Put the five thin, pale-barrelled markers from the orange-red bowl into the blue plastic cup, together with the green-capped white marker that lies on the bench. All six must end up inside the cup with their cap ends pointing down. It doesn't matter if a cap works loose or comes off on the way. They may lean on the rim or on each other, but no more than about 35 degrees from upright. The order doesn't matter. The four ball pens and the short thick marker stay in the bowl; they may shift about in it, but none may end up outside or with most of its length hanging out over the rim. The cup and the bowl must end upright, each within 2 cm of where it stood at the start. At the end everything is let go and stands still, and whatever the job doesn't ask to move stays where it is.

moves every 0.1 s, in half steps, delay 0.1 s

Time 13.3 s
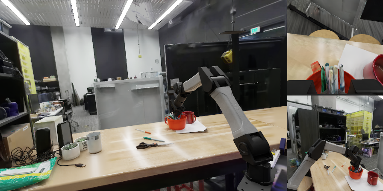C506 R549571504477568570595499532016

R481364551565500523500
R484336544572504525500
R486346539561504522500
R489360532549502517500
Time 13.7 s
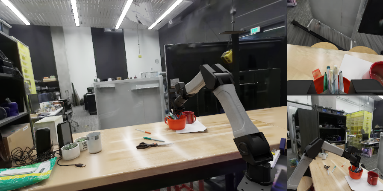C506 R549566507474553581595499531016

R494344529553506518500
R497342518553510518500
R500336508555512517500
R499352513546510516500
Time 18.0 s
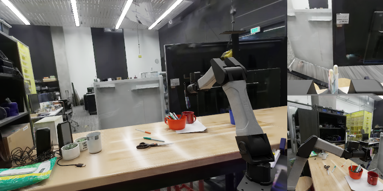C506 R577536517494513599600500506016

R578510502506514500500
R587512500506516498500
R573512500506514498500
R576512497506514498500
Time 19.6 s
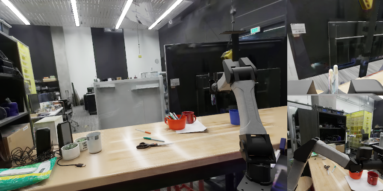C506 R625533515524501597597500476016

R574512474506514498500
R583512472505516496500
R572512475505514496500
R573512471505514496500
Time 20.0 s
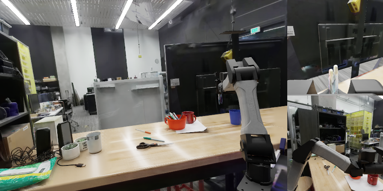C506 R636533512532498595595500468016

R572512467505514496500
R581510464505516496500
R568510468505514496500
R566526468505512496500
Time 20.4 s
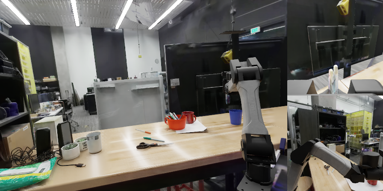C506 R646532509538495593593500462016

R561544468505512496500
R550550473503510497500
R538572479502508499500
R521580488
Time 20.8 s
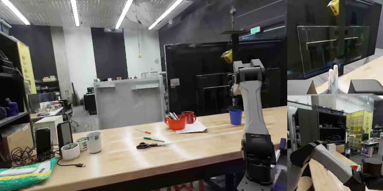C506 R656536505544493590590500456016

R508564493
R505564494
R504552493
R504542493505502496500
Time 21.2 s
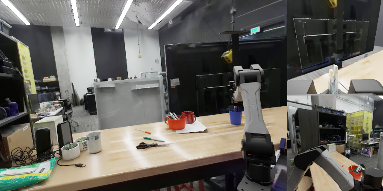C506 R658549504545495589589500455016

R504538491505502496500
R504534491
R504530491
R502528491
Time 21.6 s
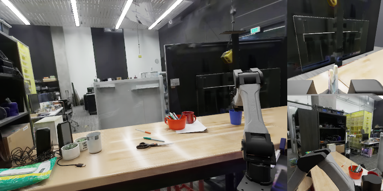C506 R659554505545494589589500455016

R502526491
R501526489
R501526489
R501528489
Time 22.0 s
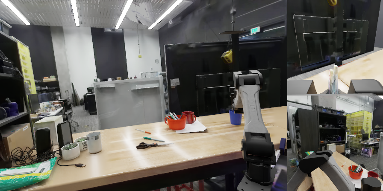C506 R659557505545492589589500455016

R501524489
R501520489
R501514489
R501510489
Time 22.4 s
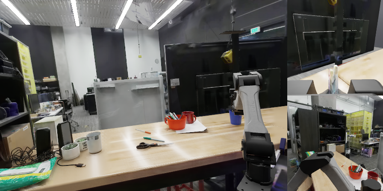C506 R659559505545492589589500455016

R501512489
R501512489
R501512489
R502508493
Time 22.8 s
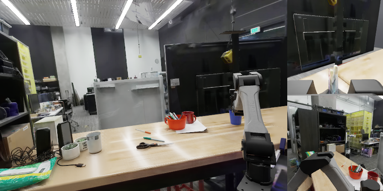C506 R658560504545492589589500455016

R503502495
R505498496
R503498497
hold
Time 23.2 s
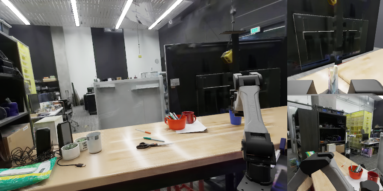C506 R659561504545492589589500454016

hold
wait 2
R498498501500498500514
R498500501500498500506
hold
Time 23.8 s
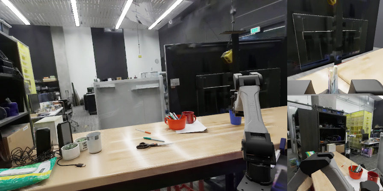C506 R659561503546492589589500454024

R500500500500500500493
R500500500500500500507
hold
hold
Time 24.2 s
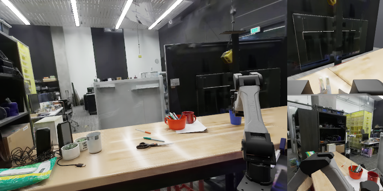C506 R659561503546492589589500454022

hold
hold
hold
R487468485498498501500
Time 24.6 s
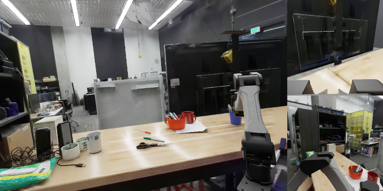C506 R659561503546492589589500454021

R475436472
R448432486490492503500
R429422512490484501500
R412440534486478502500
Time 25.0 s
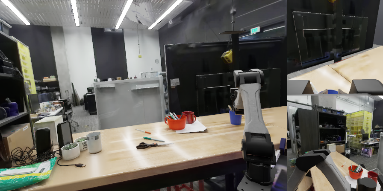C506 R656557500545495589589500454021

R423476535485480504500
R419496536479480506500
R420496532476480505500
R411484536476478505500
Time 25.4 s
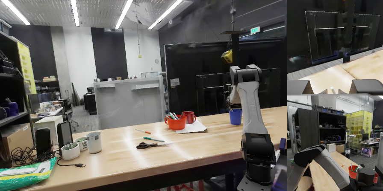C506 R645555504537503593593500463021

R427468529485482500500
R419462528485480500500
R413466523484478501500
R405470525482476501500
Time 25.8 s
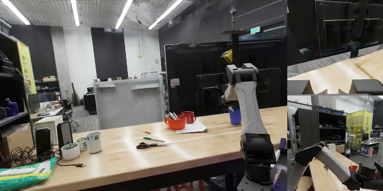C506 R635557508529513595596499471021

R421468521485480500500
R415470516485480500496
R414472512484480501500
R404470513482478501500
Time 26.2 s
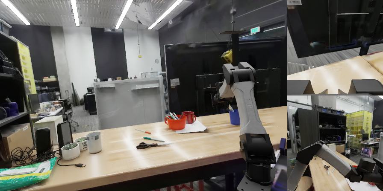C506 R624558512520522595598498480017

R420464511487482499500
R415466508487480499500
R412472505485480500500
R401474504481478499500
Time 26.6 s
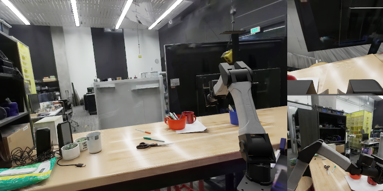C506 R612558514511530595599498489017

R420470502487482499500
R415476500485480500500
R413490494481478499500
R402490493477476498500
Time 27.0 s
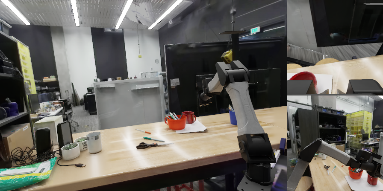C506 R600557515503537593600498498017

R422490496483480499500
R412500492481478499500
R410518484475478499500
R403524482470476498500
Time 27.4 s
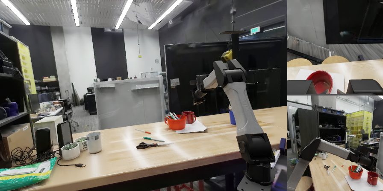C506 R588554515495542590600498507017

R419520486477480498500
R415522481477480498500
R417524474474480497500
R416522476474478497500
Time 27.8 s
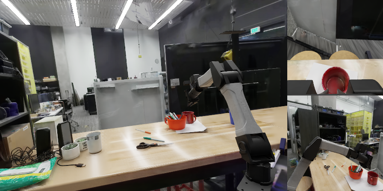C506 R578555514488549586599498515017

R421518477476480497500
R428516475479480498500
R443516475480484497500
R453516476482486497500
